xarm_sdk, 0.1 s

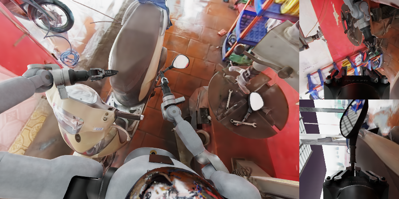R 615 19 132, 95 32 -5, -4 -4 -100, 9. L 436 236 372, 40 -85 -33, 20 43 -88, 34. Camera 95 34 962, 36 4 -93, 12 -99 0
right.set_servo_cartesian([614.7, 19.0, 132.4, -93.2, -1.5, -71.5])
right.set_gripper_position(78)
left.set_servo_cartesian([436.1, 236.0, 371.6, -110.5, 20.3, -162.1])
left.set_gripper_position(285)

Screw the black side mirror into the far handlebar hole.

right.set_servo_cartesian([602.1, 42.2, 148.2, -88.4, -0.6, -66.2])
right.set_gripper_position(0)
left.set_servo_cartesian([428.5, 234.1, 373.2, -110.5, 20.8, -163.6])
left.set_gripper_position(279)
